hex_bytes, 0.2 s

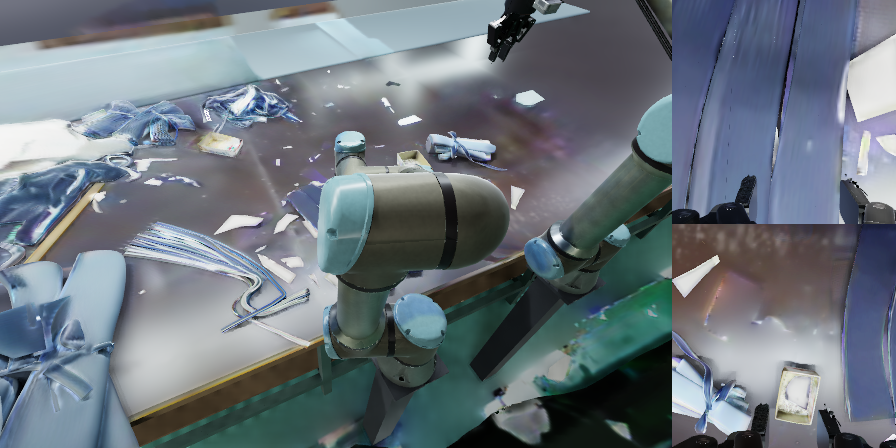R 439 361 956, -6 99 12, -90 0 -43, 32. L 36 778 701, 0 100 0, -84 0 -55, 53. Camera 888, 0 74 68, 100 0 0

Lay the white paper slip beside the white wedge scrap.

800800800800800800A26764ACB8097FE8036DB645
